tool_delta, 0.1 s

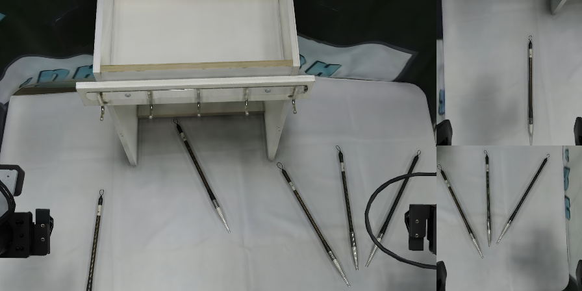R 347 755 199, -1 89 45, 100 0 1, 98. L -319 778 197, 1 91 42, 100 0 -1, 93. Camera 1058, 0 92 39, 100 0 0

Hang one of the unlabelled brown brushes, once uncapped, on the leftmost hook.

L505524524505504491494
